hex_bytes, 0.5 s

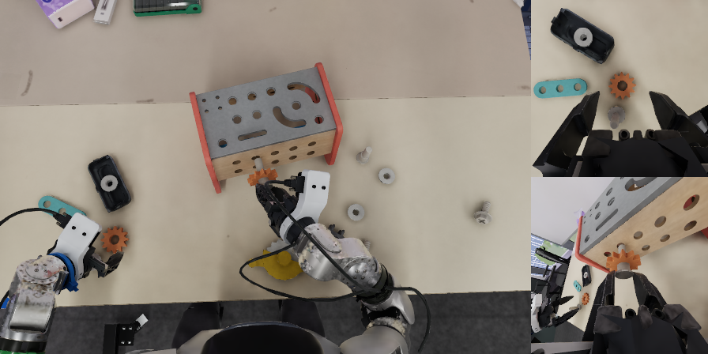R 9 715 171, -47 52 71, 79 61 7, 25. L -288 796 84, 24 87 43, 87 0 -49, 71. Camera 847, 1 97 26, 100 -1 0

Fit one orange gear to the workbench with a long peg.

81C8038408018017FBFFF8008008008008008001C2
